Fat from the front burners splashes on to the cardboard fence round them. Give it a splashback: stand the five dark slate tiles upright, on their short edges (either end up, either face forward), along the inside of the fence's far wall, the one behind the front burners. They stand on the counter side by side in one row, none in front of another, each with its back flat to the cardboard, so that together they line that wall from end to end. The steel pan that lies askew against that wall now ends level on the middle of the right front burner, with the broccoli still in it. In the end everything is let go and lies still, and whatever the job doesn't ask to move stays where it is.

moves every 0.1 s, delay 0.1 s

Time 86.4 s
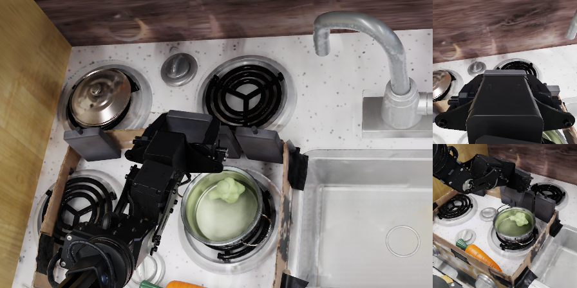C560 R453650335515547587403492521048

R466509505515495495500
R466512506516495495500
R480510504508497497500
R485514501504498496500
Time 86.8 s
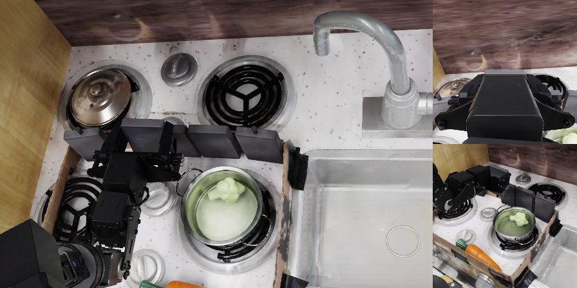C560 R440653337510526596401495512048

R486511503508499496500
R484515502506498496500
R488511501504499497500
R492509502503499499500
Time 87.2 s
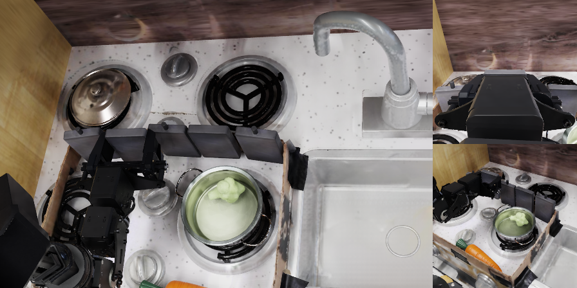C560 R434657338509517598400500509048

R495508502503499499500
R496507501
R497506501502500499500
R496505502
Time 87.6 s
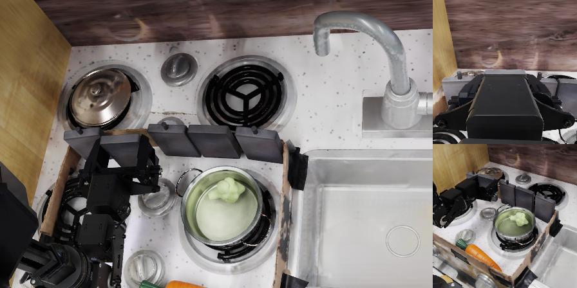C560 R431660338506512599400502506048

R498505501
R500504502
R501505503
R502504502
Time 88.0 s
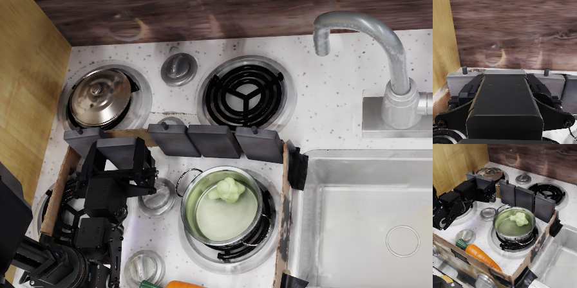C560 R430662338506512599400502506048

R502501501
R502499501
R503499502
R502499501
R503499501
R502499501
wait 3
R502502502
R503504503
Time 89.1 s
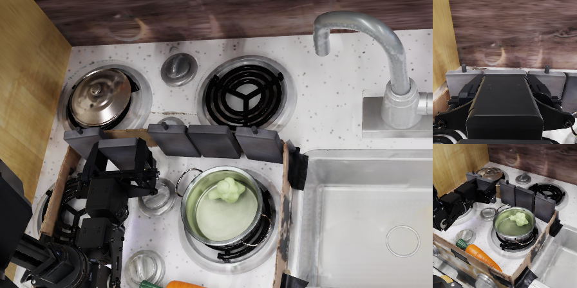C560 R430662339507512599400502506048

R502506503
R501506502
R500506501
R500505501
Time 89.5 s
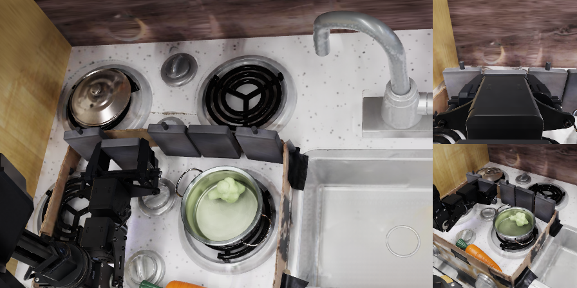C560 R430664339507512599400501507048

R500505501
R499503500
R500502500
hold
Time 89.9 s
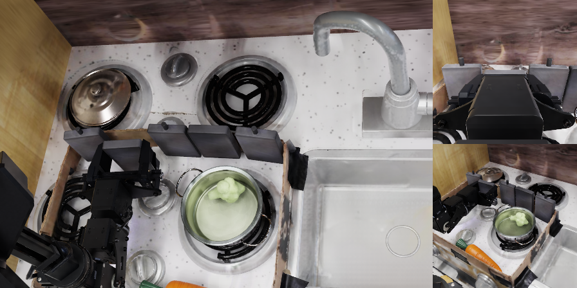C560 R430665339507511599400502507048

hold
R500501500500500500514
R500501500500500500507
R500501500500500500505
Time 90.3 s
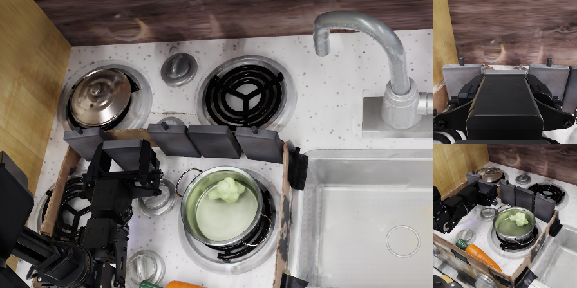C560 R430665340507511599400501507052

hold
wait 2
R502494498499501499500
R503488497498501499500
R502483497
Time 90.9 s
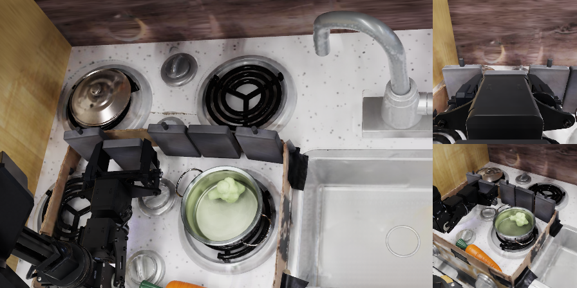C560 R430664340507510599400501507052

R502483496
R501485497498498498500
R500486498497497497500
R499492499492494494500
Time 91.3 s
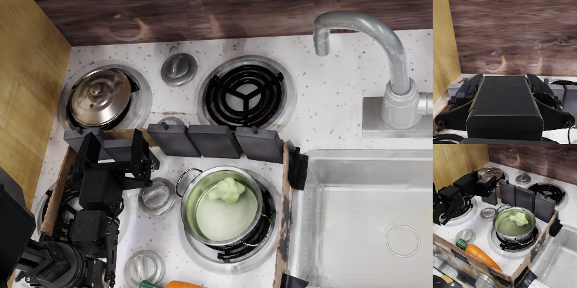C560 R430657339506511599400502506052

R497496499489491490500
R499497498488490489500
R499497498488490489500
R499494500489490489500
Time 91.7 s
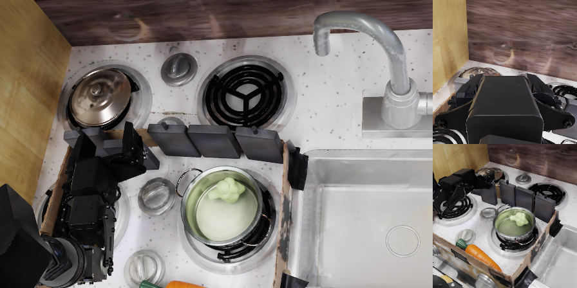C560 R429656339495528596402517490052

R498493502489489490500
R498493502489489490500
R500495501489490490500
R500496502489489490500
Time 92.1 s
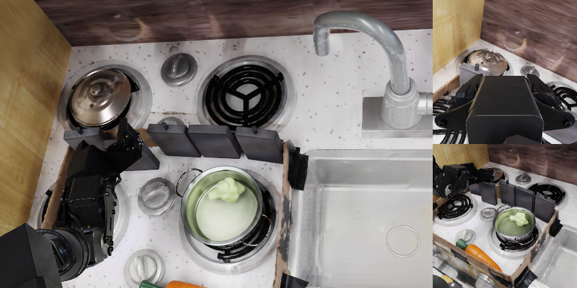C560 R428657337486548587409528470052

R500496502489489489500
R500497502489490489494
R500498501489489490494
R500498501489488490489
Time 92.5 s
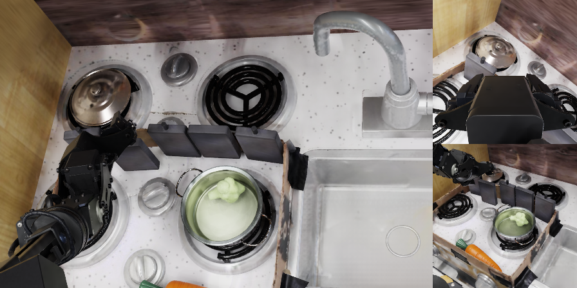C560 R428657337482565574420534450048

R501497501489489490489
R500498500489488490489
R501499500489487490489
R501499500488488491491
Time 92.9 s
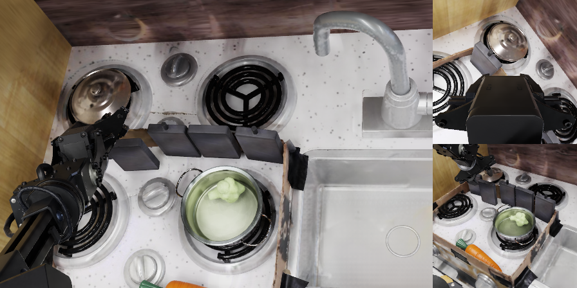C560 R429657336481577561435537433034

R502499500488488491495
R502499500488487491500
R502501500488487491500
R502500501488487491500
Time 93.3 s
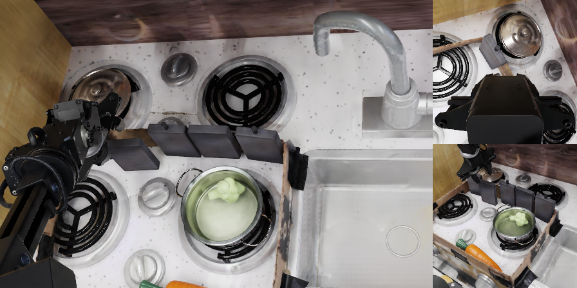C560 R430656336483589542454530416028

R502501501487487491500
R499501500487486491500
R495501499488486492500
R496501498488485492500
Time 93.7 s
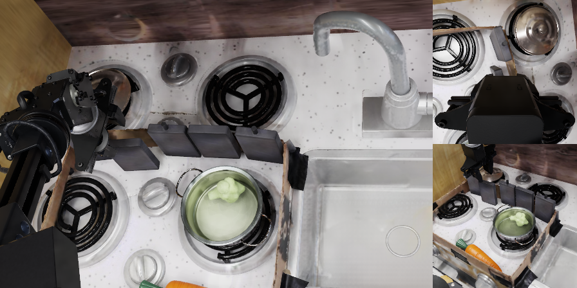C560 R431656336488596525470520407028

R499501498487485491500
R501502498487486491500
R501504497487486491500
R498505498493491495500
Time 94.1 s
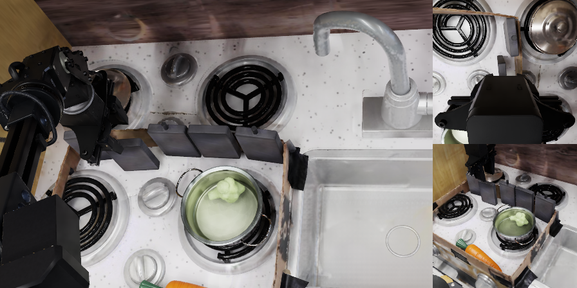C560 R433656336497600506489506401028

R496505502499496499500
R497503501
R498501499
R498500498
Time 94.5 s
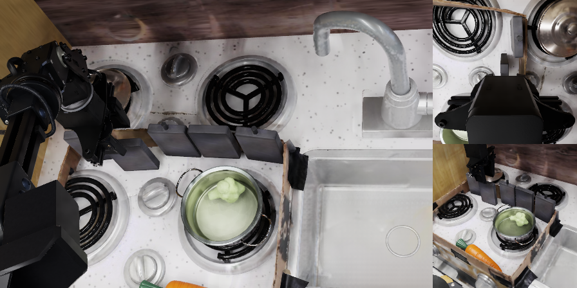C560 R433657335500600502493502400028

R498500499
R498501498
R498501498
R498500499
hold
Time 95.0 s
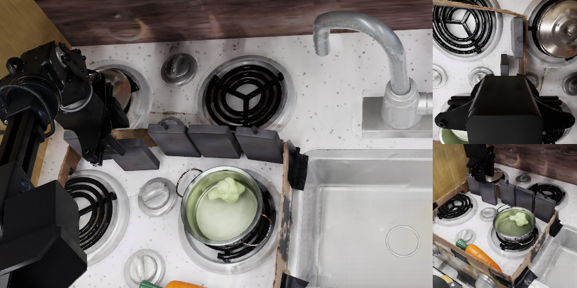C560 R433657335500600502495502400028

hold
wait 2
R504506500499502500500
R506509499499503499500
R507510499499503499500
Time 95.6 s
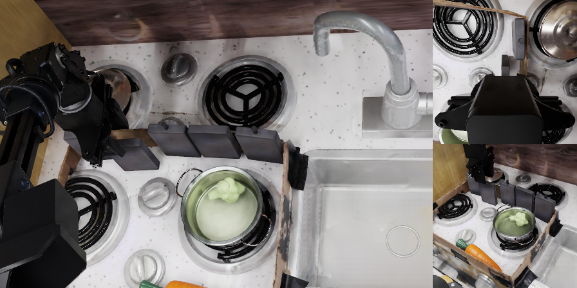C560 R433658335500600501495501400028

R506506500
R503507500499502500500
R501508500
R501507500
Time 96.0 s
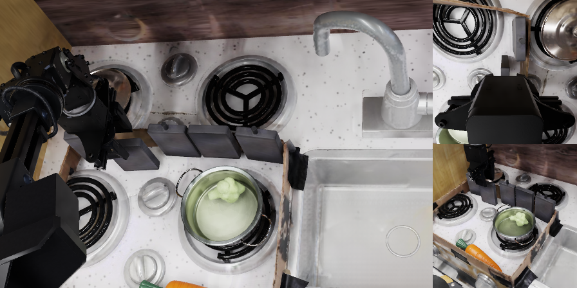C560 R433660335501600500495500400028

R502505500
R502505500
R501505499
R501505499500502501500
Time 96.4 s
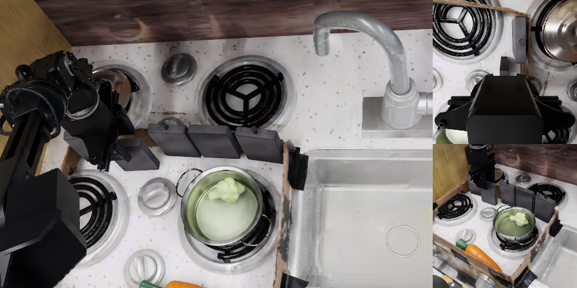C560 R433662336501600500495501400028

R502503499
R502503499
R502502500499502500492
R502501500500502500492
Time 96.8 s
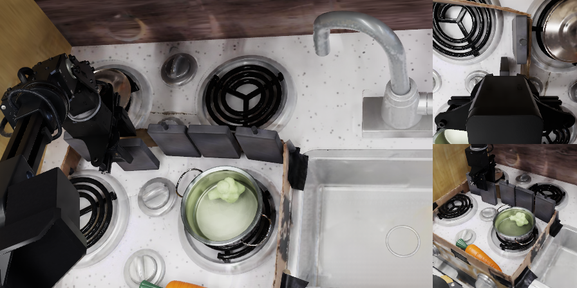C560 R433663336500600501495501400026

R502501500500501500485
R502500500500501500487
R501500500500501500490
R502501501500501500492
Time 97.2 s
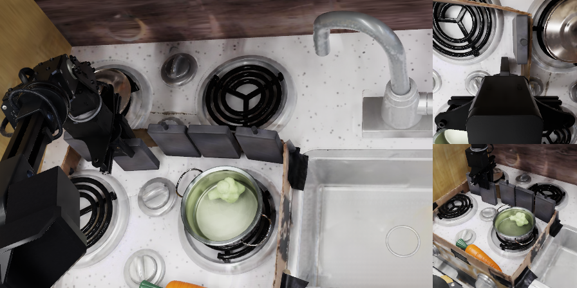C560 R433663335501600500495500400011

R501500500500501500495
R501500500500501500495
hold
hold
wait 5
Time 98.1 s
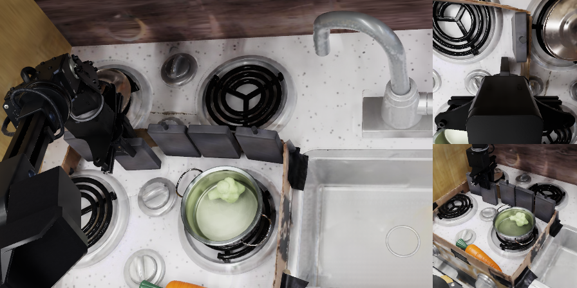C560 R434663336501600500494500400010

hold
R496493501501499500491
R492488502501498500491
R492491503501497501491
R494497504500497500491
R499497508
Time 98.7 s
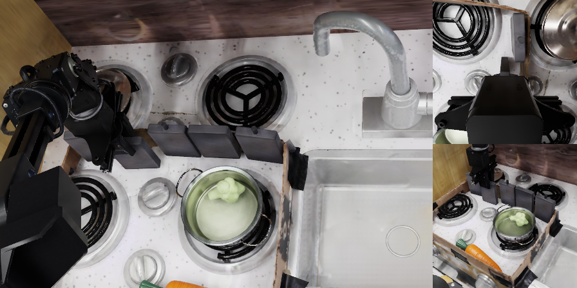C560 R433663336500600501494501400010

R503497509500500500491
R504500507
R501499504
R502499505
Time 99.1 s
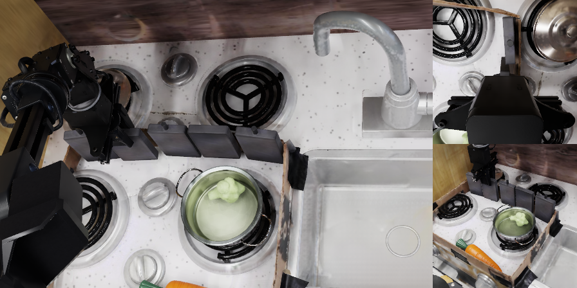C560 R433663339500600501494501400010

R501500507
R500501506
R499501505501499500491
R499502504
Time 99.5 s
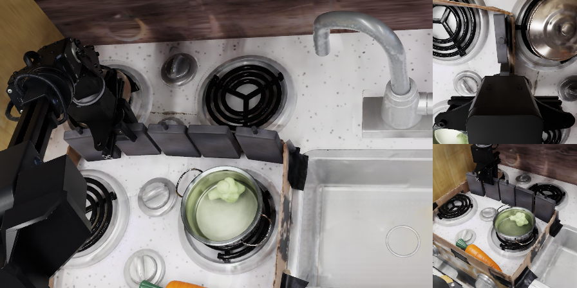C560 R434663340500600501493501400010

R499501503
R499500502
hold
hold
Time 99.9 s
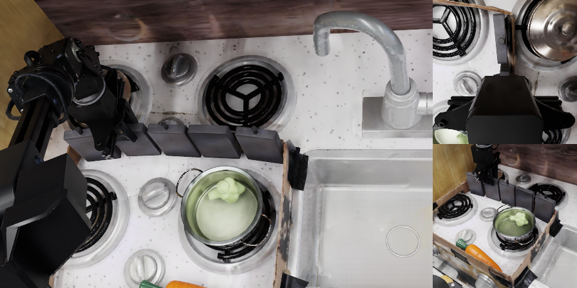C560 R434663340500600501493501400010

hold
R499500501501499500515
R499500501501500501515
R499500501500499501512
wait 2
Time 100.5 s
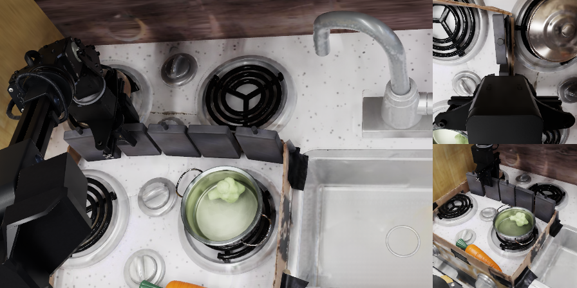C560 R434664341500600501495501400023

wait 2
R501492498500501500500
R501485496499501499500
R493476496499500500530
R487468496501499500530
R487469496502499500517
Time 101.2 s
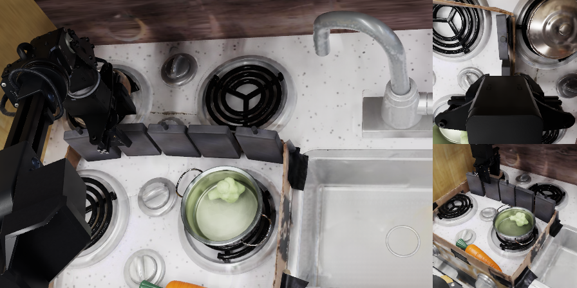C560 R434657340500600500493500400050

R488472495
R491480496
R494486497
R496492497
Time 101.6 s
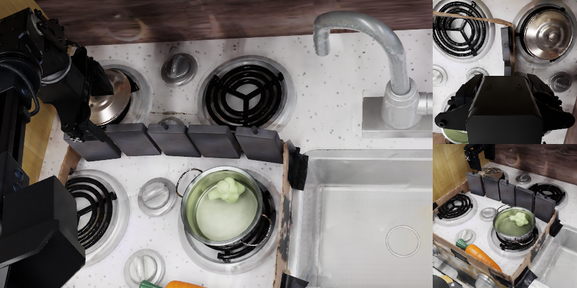C560 R431649339500600501494501400052

R497496498
R498498499
R498498499
R498498499
R498498498
R498498499
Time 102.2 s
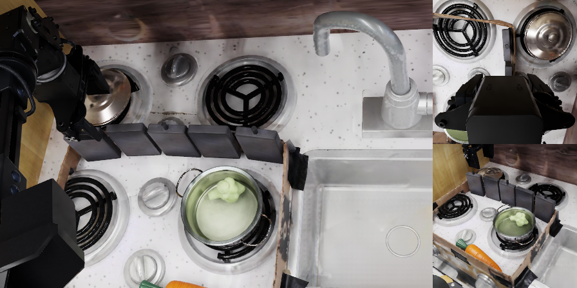C560 R430648339500600501494501400052

hold
hold
hold
hold
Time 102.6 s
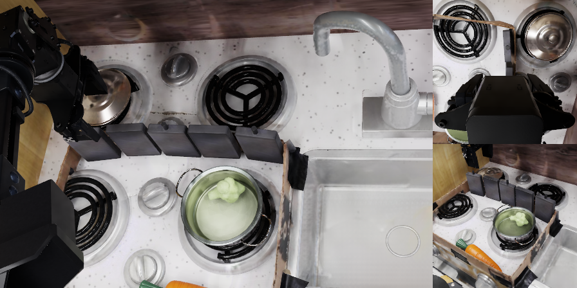C560 R430648339500600501494501400052

hold
hold
hold
hold
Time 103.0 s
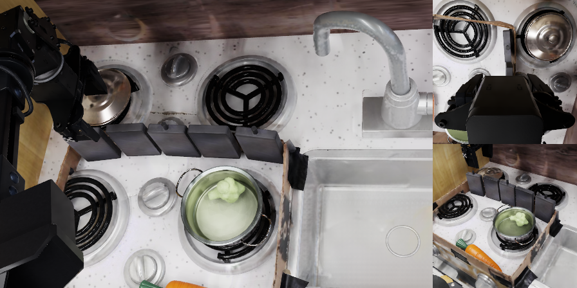C560 R430648339500600501494501400052

hold
hold
hold
hold
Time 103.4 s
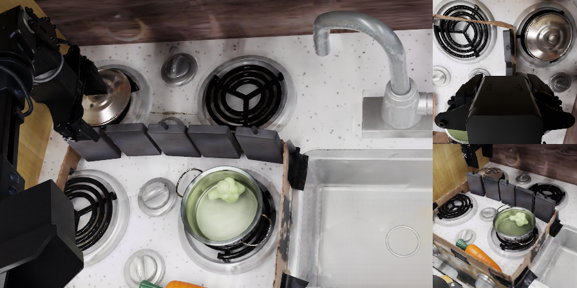C560 R430648339500600501494501400052

hold
hold
hold
hold
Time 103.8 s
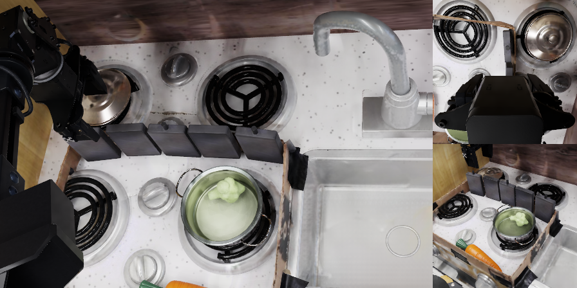C560 R430648339500600501494501400052

done
